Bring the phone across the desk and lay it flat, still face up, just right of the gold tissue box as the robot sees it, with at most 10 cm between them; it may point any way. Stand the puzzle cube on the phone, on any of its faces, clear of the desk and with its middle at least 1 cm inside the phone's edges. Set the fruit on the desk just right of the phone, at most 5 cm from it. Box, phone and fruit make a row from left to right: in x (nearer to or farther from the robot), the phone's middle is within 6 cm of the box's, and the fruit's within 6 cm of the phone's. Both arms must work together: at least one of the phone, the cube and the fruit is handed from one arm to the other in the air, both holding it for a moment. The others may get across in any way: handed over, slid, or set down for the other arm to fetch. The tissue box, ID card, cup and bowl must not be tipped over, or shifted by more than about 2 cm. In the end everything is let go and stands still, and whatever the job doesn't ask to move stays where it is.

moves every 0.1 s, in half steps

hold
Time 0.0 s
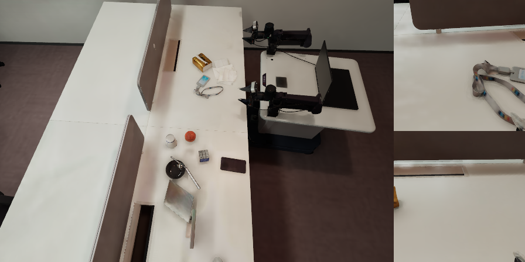C563 R592774609402509517517498599087 L570775462403511520520504598088

L499498497497500497500
L496494492493498495500
L496486488490498492500
L495480485488496492500
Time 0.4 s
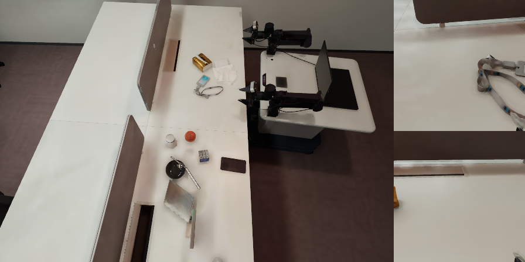C563 R592774609402509517517498599087 L569774460403516518519506598088

L491480482485498488500
L488480479484496486500
L485478476483498483500
L482478473482498479500
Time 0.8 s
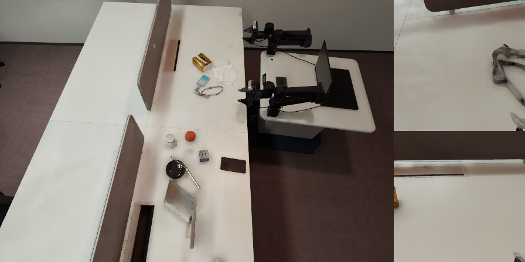C563 R592774609402509517517498599087 L567770455405528513517514598088

L477478469481498476500
L472478465481498476500
L468480459483500475500
L464482451486500474500
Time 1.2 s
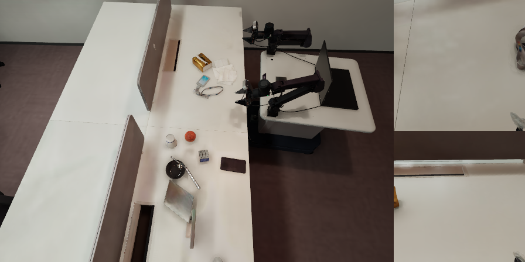C563 R592774609402509517517498599087 L561767447411545507518521596088

L462486446488502473500
L460490439491502471500
L457492430493504472500
L457500422497504471500
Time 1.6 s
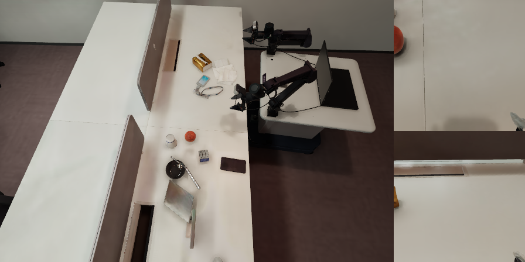C563 R592774609402509517517498599087 L552765434421561503521521595088

L461508417501504473500
L466512410504504476500
L470518403505506479500
L475524396509506480500
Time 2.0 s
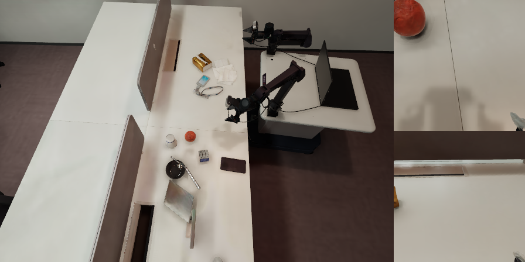C563 R592774609402509517517498599087 L544768414432573505523515596088

L484532393512504483500
L493538392515504486500
L502542392518504491500
L511544396519502494500
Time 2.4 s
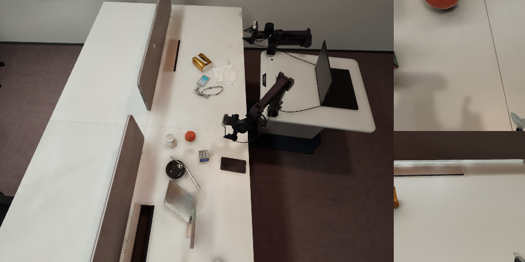C563 R592774609402509517517498599087 L543777390439578512523503597088

L519546398518502496500
L525548403517502500500
L533548412518500502500
L537546420518498504500
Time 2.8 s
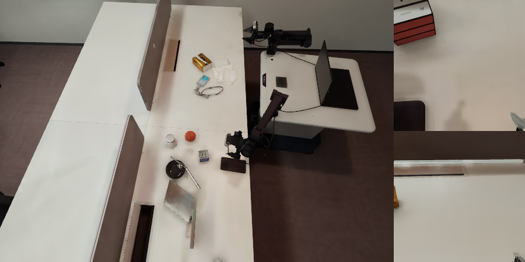C563 R592774609402509517517498599087 L548788369440578519521493598088

L538544428517498506500
L538542439516498508500
L539538448516498508500
L536532458514498509500
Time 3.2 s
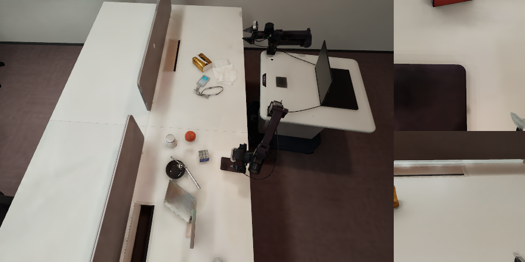C563 R592774609402509517517498599087 L556798355437574523518485597088

L530524468512498508500
L524518479510498508500
L517510487508500507500
L508500494506500506500
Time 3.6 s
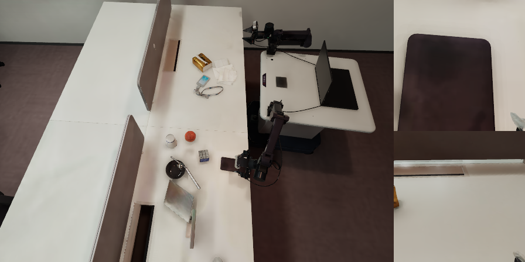C563 R592774609402509517517498599087 L561803350435572524516482597088

L501494503504500506500
L497490508
L497490508
L497488508
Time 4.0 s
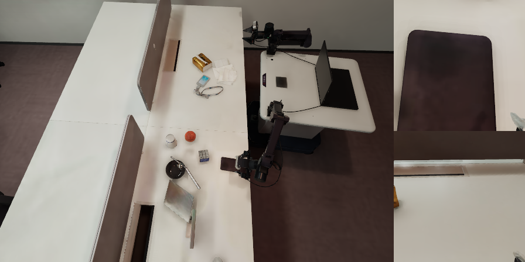C563 R592774609402509517517498599087 L561804350434571525516481597088

L495488507
L495488507
L498490506
L499492504
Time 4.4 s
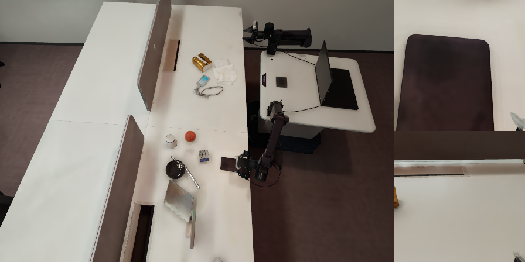C563 R592774609402509517517498599087 L561803350433570526517481597088

L499494502
L499496502
hold
hold
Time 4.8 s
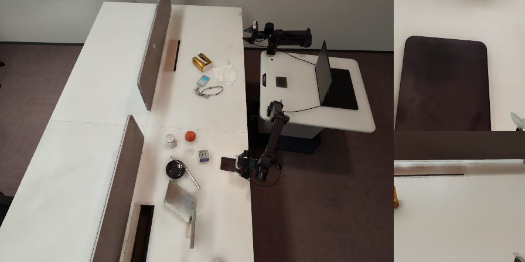C563 R592774609402509517517498599087 L561803350433570526517481597088

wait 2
L499506497
L497512497
L497512497
L497516497
L495522496
L495522496
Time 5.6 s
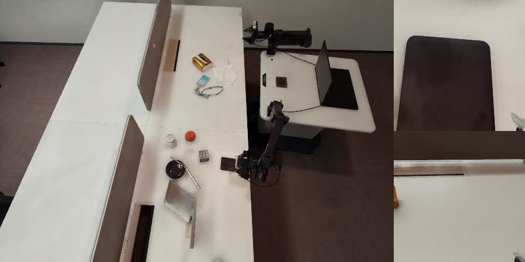C563 R592774609402509517517498599087 L560804350433570526517481597088

L495522496
L496522494
L496520494500498500500
L497520497
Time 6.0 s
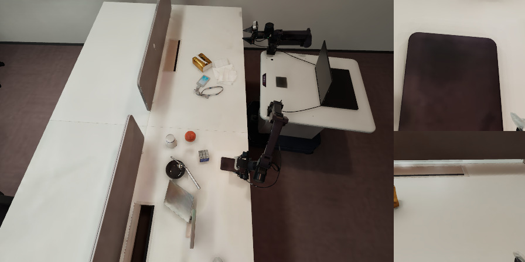C563 R592774609402509517517498599087 L560807349433570525517481597088

L499522497
L498518499
L498520499
L500524500
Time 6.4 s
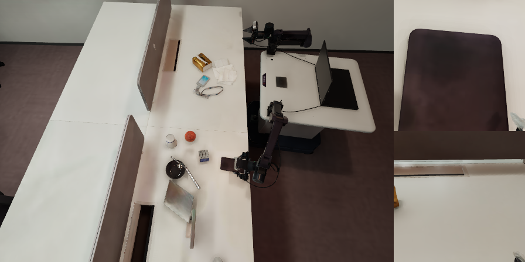C563 R592774609402509517517498599087 L560808349433570525517482597088

L500522500
L500524500
L500524500
L500526500
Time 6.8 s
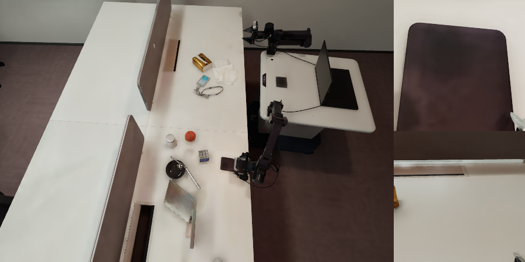C563 R592774609402509517517498599087 L560811349433570525517482597088

L500526500
L500524500
L500524500
L500528500
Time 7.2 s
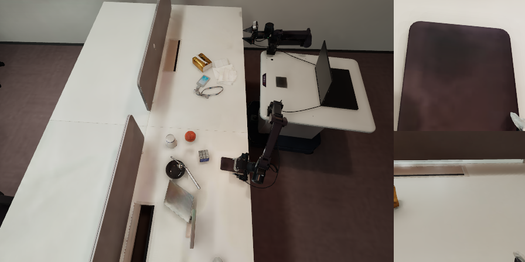C563 R592774609402509517517498599087 L559812349431569524517483597088

L504530501504498495500
L500500500500500500500
L500500500
L500504500
hold
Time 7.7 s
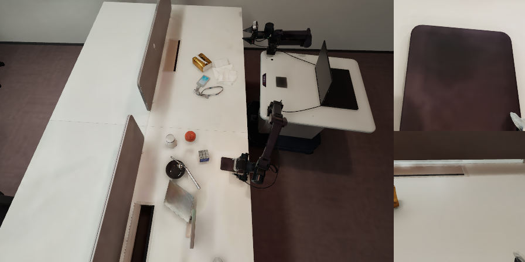C563 R592774609402509517517498599087 L559812349431568524517483597088

L503504510
L504504518502498494500
L504504514
L502506511498498495500
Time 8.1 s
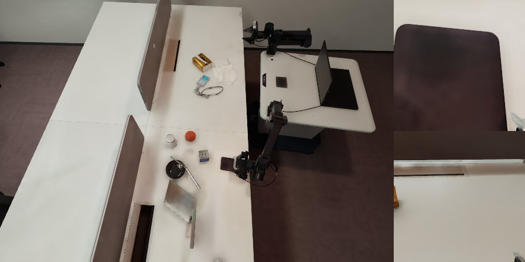C563 R592774609402509517517498599087 L559812352431568525517482597088

L504506512498498495500
L505506510498498493500
L503508510491498495500
L504512508484498499500
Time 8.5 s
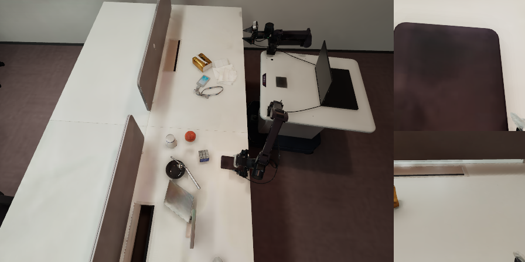C563 R592774609402509517517498599087 L560812355431569522516485597088

L503512503479500499500
L501512498479500499500
L501510496484498499500
L501508496487498500500
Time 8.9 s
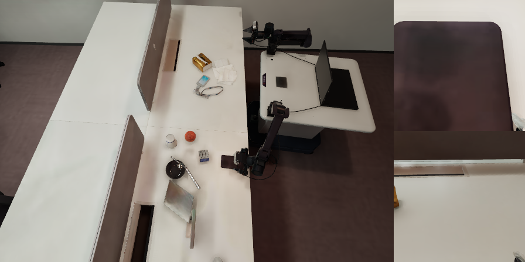C563 R592774609402509517517498599087 L560813356431570515517495598088

L501506496492498499460
L500506494497498497460
L500506494499500497460
L501506496499500497460
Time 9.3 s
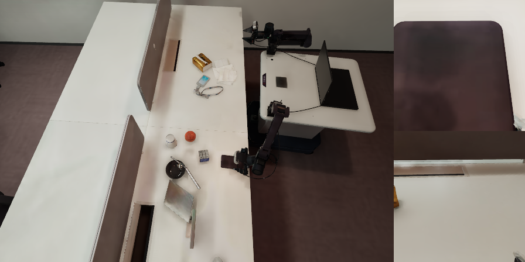C563 R592774609402509517517498599087 L560813356431571514516497599087

L501506496499500497460
L501506496
L501504496
L501504496
L501504498
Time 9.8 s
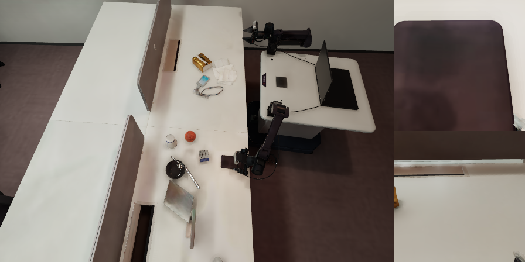C563 R592774609402509517517498599087 L560814355431571514516497599086

L503504499
L503504499
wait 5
R495500479503492499500 L501476509
R491500459506482496500 L502450520
R489496447510478497500 L501440539500504500490
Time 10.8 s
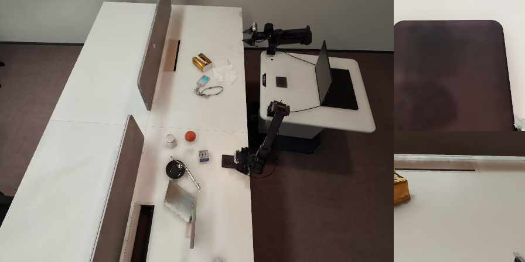C563 R590775604401512510510496599087 L561811357434574512516498599086

R489490447509478499500 L494434553502510507490
R488484449508478501500 L490446566502518511490
R489484452508480501500 L490458577504524512490
R488484449510478501500 L491462581504526512490
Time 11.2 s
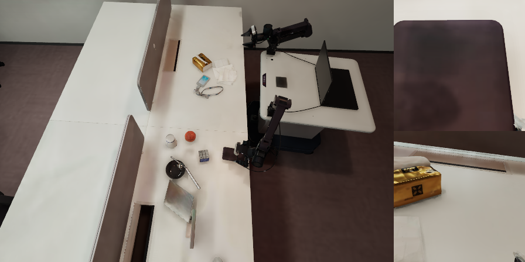C563 R588776594401516496494491599087 L562806367437576519525497597086

R489486447510478501500 L489460585504528512490
R489484447508478501500 L487458585505528515490
R487484447508478501500 L487460585505526515490
R487484447508478501500 L489462587505526515490
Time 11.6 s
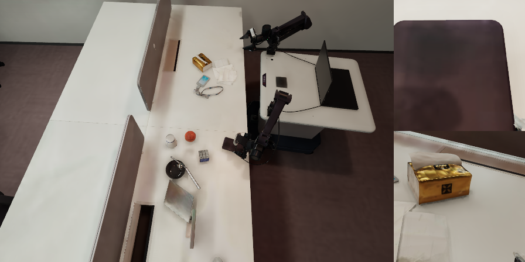C563 R586776584404520483480485597087 L563803381441576529541497591086

R488484443506476502500 L487460586505526515490
R488484443506476502500 L487462585507526515490
R488484443506474500500 L489462585508526513490
R488484443506474500500 L491462588508524513490
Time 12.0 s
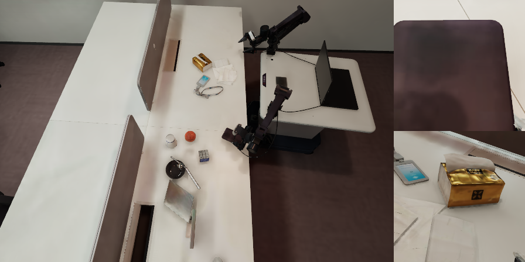C563 R584776574408524469465481592087 L563800395446575538556498583086

R489486441506474500500 L491462588508524513490
R491488442506476500500 L491464586509524512490
R490488444506476500500 L491466586511524512490
R488488443506476500500 L493466587511522512490
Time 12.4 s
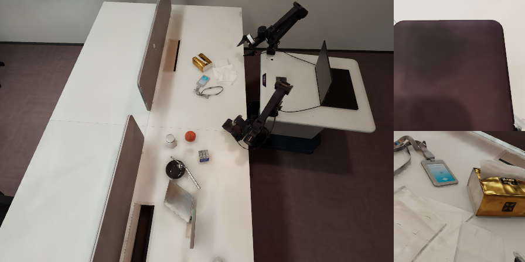C563 R582776563414529457451478584087 L564797409453575547568498573086

R489488441506474500500 L493466587509522510490
R491488442506474500500 L493466587509522510490
R491488442506474500500 L495468587509522510490
R491490442506474500500 L498470586510522508490
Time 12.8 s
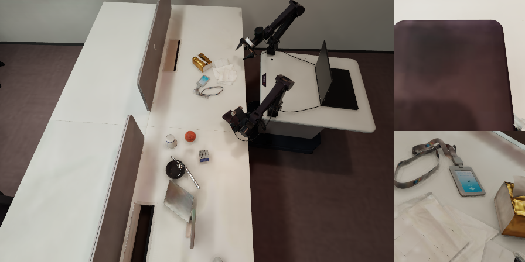C563 R579775553422533446438476574087 L564794423460574554579498561086

R493492442507474498500 L498468586510522508490
R493494442507474498500 L498470584511522506490
R493494442508474496500 L500470585511522506490
R494496443508474496500 L500472585511522506490
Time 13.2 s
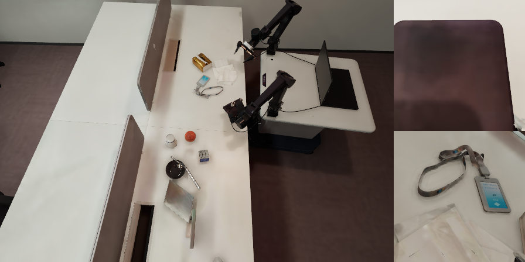C563 R577775543432538437427474563087 L564792437469574559588499548086

R496496444508474496500 L501470587511522504490
R496498444508474496500 L501470587511520504490
R494498443508474496500 L501472587511520504490
R496498444508474496500 L502472585512520502490
